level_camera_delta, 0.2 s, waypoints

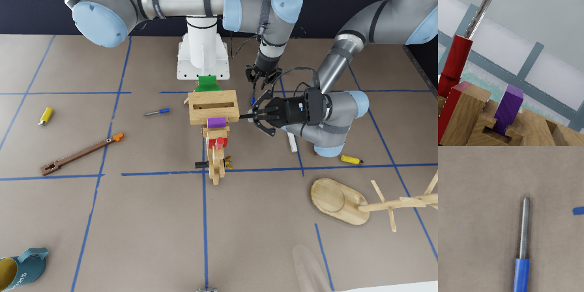R 188 565 530, 2 100 7, 99 -1 -10, 31. L 86 420 281, -99 9 -11, -14 -50 86, 0. Camera 703, 4 91 41, 100 -5 0

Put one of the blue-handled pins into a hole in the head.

R502506502501501500504 L500500500500500500499
